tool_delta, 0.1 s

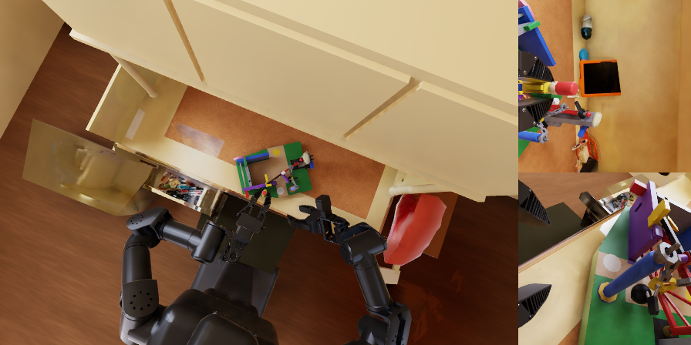R 150 1075 -44, -62 74 25, 75 47 47, 69. L 22 908 28, 45 24 86, 89 0 -46, 18. Camera 1126, 0 99 12, 100 0 0

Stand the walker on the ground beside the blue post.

R500500500500500500501 L492511507499498500482
